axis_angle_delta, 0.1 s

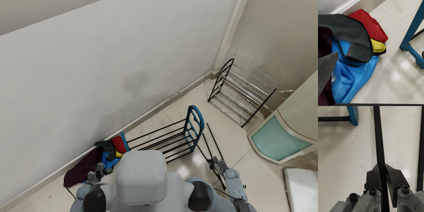R 318 -468 78, 58 28 -76, 43 -90 0, 9. L 291 325 228, 77 -23 -60, -26 -96 4, 101. Camera -90 -47 1591, 54 -2 -84, -4 -100 0

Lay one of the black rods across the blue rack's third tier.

right position: 0.0 -0.1 0.2; rotation: -0.49 -0.71 -0.50 0.1; gripper: 0.0
